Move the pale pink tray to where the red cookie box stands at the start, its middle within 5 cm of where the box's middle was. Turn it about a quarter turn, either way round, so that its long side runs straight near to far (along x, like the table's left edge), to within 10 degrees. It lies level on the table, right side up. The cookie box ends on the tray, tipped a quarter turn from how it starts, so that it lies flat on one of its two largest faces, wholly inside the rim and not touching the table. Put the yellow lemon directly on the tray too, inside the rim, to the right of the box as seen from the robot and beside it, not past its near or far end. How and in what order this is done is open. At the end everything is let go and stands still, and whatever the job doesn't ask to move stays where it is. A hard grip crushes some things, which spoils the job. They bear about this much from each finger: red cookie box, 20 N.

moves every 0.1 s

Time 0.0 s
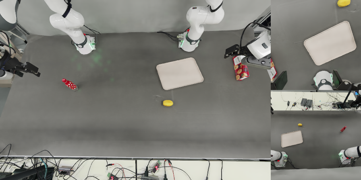C570 R623641349500597523402495521089e625591449

R509508499499500500484
R518515499499499500484
R526522499499499500487
R526521500498500500500
R525521501
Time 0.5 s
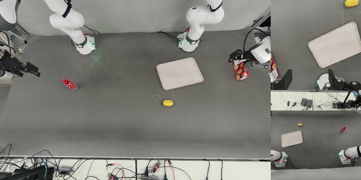C570 R633649348500598522402495520073e626591451

R526522503498500500500
R527522503498499500500
R527522503
R526521505498500499500
R526521505
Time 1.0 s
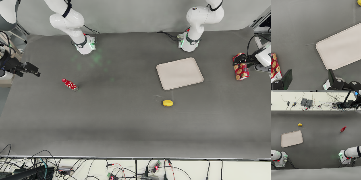C570 R647661350500598519402496518073e628590454

R526520506497500500500
R526520507
R526521508498499500500
R525521508498499499500
R525521508
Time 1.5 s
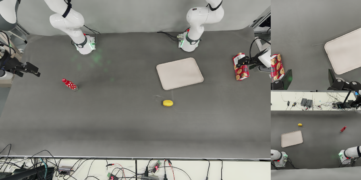C570 R661672353500599516401497517073e630590457

R525520510498500500500
R525520511
R525521511498499499500
R524521511498499499500
R524521511
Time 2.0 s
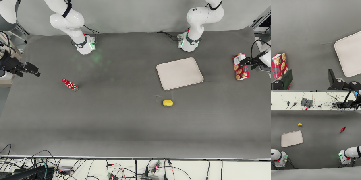C570 R674683359500599514401498515073e632590460

R524520513498500500500
R524520512
R523521513497500500500
R523521514
R523521515498499499500
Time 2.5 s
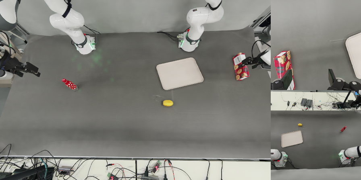C570 R686693366499599510401498514073e633590461

R522520514
R522521514498500499500
R522522515
R522522517498500500500
R521520516498499500500
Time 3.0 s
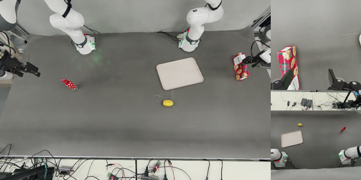C570 R698704374500600508401499513073e635590460

R521521516
R519522516498500500500
R519522516
R519521517498499500500
R519521517498499500500
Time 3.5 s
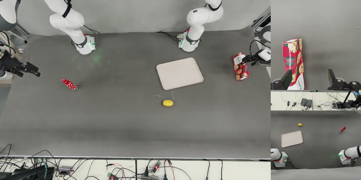C570 R708715383500600505401499511073e637591458

R519522516497500500500
R520523516
R520522516498499500500
R512513508
R510511506
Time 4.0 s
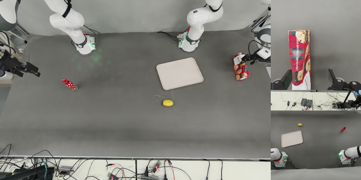C570 R717725391500600502401499510073e640592452

R511511507
R515515510499500500500
R508508504
R505505501
R506505503499500500500
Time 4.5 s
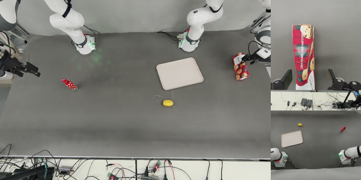C570 R721729394500600501401500510073e642593448

R508507505
R506506504
R504504502
R505505502
R506505503499500499500
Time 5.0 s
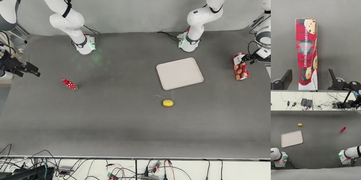C570 R724732396500600501401500510073e643594445

R505505502
R502503501
hold
hold
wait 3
R502512502
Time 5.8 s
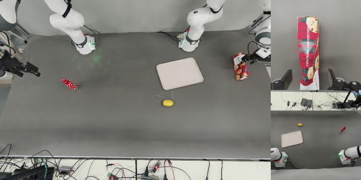C570 R725734396500600500401500510073e644595443

R504524503500501500500
R503528503
R501520499
R500506498499501501466
R501501500499500501466
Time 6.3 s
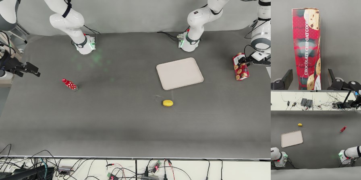C570 R726743397500600500401500511066e647598435

R500500500500500500468
R499500499500500500479
R499500500500500500489
hold
R499489501
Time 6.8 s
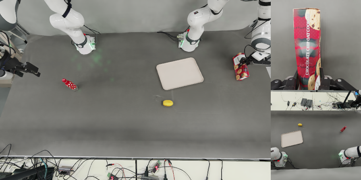C570 R726743397500600500401500511039e646598437

R499477500
R499462500
R499457501
R499474502
R499492501
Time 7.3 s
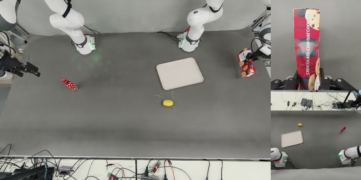C570 R726728397500600499401500511039e643593449

R499505500
R500502498
hold
hold
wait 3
R491499494500497498500
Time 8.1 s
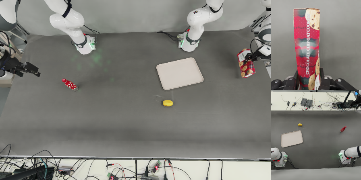C570 R725728397500600500401500510039e642593449

R482499489500493496500
R473499484500490493500
R472500484500489493500
R471500484501489492500
R471500484501488493500
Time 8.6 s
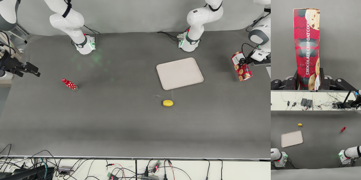C570 R712728389511599501401511491039e639591456

R470500485501488492500
R470499487501488492500
R469499488502488492500
R469500488503488493500
R469500489503487493500
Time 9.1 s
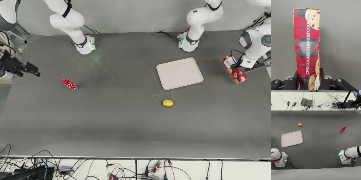C570 R695728382522597508408523469039e635591458

R469500489503487492500
R469500491503488492500
R468501492503488493500
R468501493504487493500
R468502493505486493500
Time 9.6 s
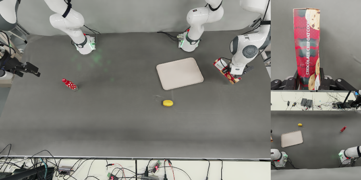C570 R678728378531593520422537450039e631591454

R467502493505487493500
R467502495505487494500
R467502498505486494500
R466502498506486494500
R465503499506487495500
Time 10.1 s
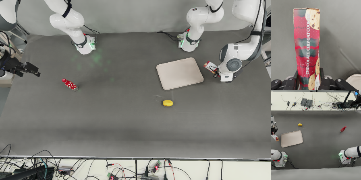C570 R660729377534587536441550437039e627592444

R465503500506487495500
R467502502506487496500
R467503502507487496500
R466504504507486496500
R466504505507486496500
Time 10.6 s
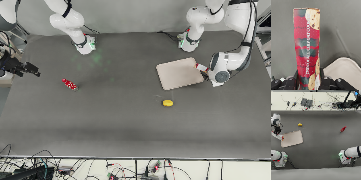C570 R643731380529579554462562431039e623596432

R465503506507487497500
R466503507507487497500
R467504509507487497500
R467505510507488498500
R467504510507488498500
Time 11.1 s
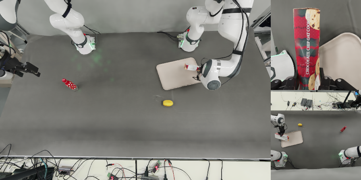C570 R625732385518570569482572432039e619601423

R467504511508487498500
R468505512508487499500
R469506513507488499500
R469505514506488499500
R468505516507488500500
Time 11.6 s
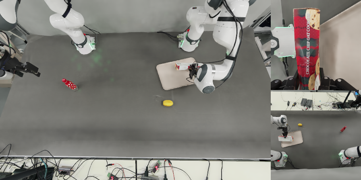C570 R608734393502560580499580440039e616605418

R482504509504493500500
R486504508503494500500
R483502509503494500500
R480503512505493501500
R489504506503496500500
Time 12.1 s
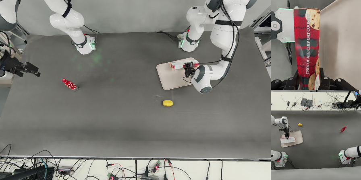C570 R599736398492554584505584446039e616606416

R492503504502497500500
R492501504501497500500
R491502507502496500500
R493503506502497500500
R493503504501498500500
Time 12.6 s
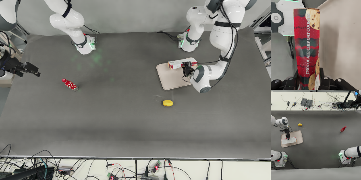C570 R596736400487551585507586449039e615607415

R493503503501498500500
R493503504501497500500
R494503504501497500500
R497503502
hold
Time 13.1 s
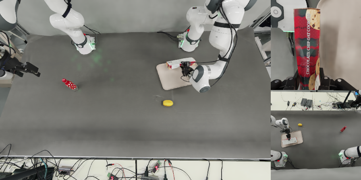C570 R593737402484550585509587451039e615607414

hold
hold
R500507500
R500512500
R500512500
R499509500
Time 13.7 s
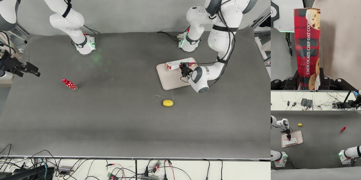C570 R593741402484550585509587451039e615609412

R499506499
R500508500
R500508500
R500507500
R500505499
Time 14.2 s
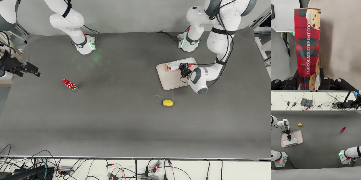C570 R593744402484550585509587451039e614611410

R500503499500500500529
R500502500501500500529
R500501500500500500527
R500500500500500500517
R500500499500500500508
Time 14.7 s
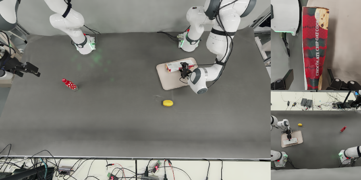C570 R593745402484550585509587451069e614612409

hold
hold
hold
R501499493
R503498485
R505498479
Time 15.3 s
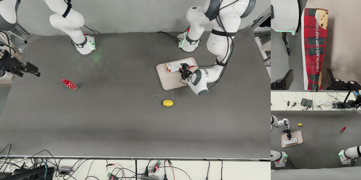C570 R594744398484550585509587451069e614612409

R506498479499501500500
R506497476493500499460
R505494472487499498460
R506493472483498498460
R505495475483498498466
